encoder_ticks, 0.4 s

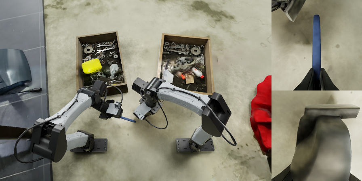R joints 54 96 74 -68 -2 -83, 173 -44 115, -2 3 -100, 69 73 1, 43. L joints -19 72 42 -59 41 87, 138 125 107, -20 -62 -76, -95 30 1, 10. Camera -125 15 916, 46 2 -89, 0 -100 -2
2657,3137,2895,1277,2025,1104,43,1828,2866,2524,1381,2512,3043,10

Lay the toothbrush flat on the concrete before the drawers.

2608,3273,3055,1236,2046,1584,0,1843,2894,2419,1517,2553,3037,0
